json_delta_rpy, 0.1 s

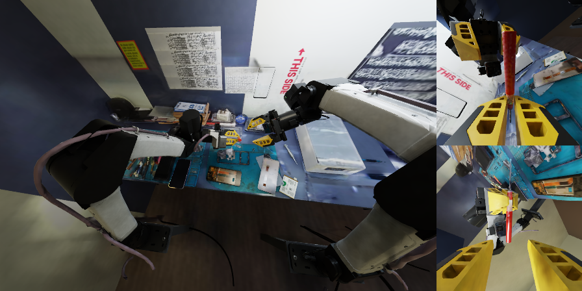R 342 -72 210, -22 89 -40, -65 -44 -62, 46. L 361 -16 156, 3 -100 -9, -75 3 -66, 7. Camera 76 5 554, 52 10 -85, 10 -99 -5

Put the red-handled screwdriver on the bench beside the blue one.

{"right": {"position": {"x": 0.0, "y": 3.4, "z": -0.7}, "rotation": {"roll": -0.3, "pitch": -0.4, "yaw": -0.5}, "grip": 0.50}, "left": {"grip": 0.00}}
